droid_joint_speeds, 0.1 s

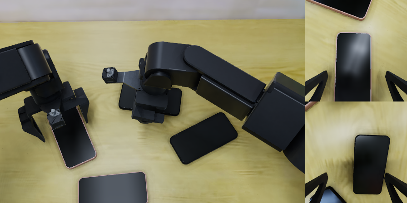R joints -50 15 62 -75 -49 29 82, 459 -13 58, 5 17 -98, 98 -22 1, 99. L joints 77 -26 -113 71 -42 -53 62, 422 180 42, -45 -16 -88, -34 94 1, 99. Camera 117 14 760, 43 -5 -90, -12 -99 0

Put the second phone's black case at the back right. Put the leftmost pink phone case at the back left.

[-0.07, -0.02, 0.05, 0.20, 0.04, 0.01, 0.00, 0.00, 0.00, 0.02, 0.01, 0.04, -0.01, -0.04, -0.04, 0.00]
